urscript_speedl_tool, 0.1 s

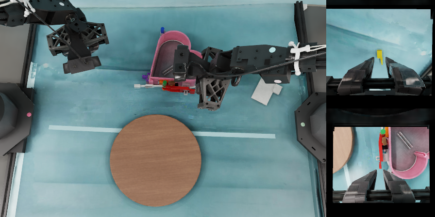R 125 736 270, -27 96 6, 10 -4 99, 14. L -194 770 385, -1 100 0, -96 -1 -27, 26. Camera 815, 4 96 27, 100 -4 0

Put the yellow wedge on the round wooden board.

speedl(in_tool([0.000, 0.000, 0.000, 0.00, 0.00, 0.00]), a=5) # right
rq_move(203) # right
speedl(in_tool([0.000, -0.001, 0.033, 0.00, 0.00, 0.00]), a=5) # left
rq_move(151) # left
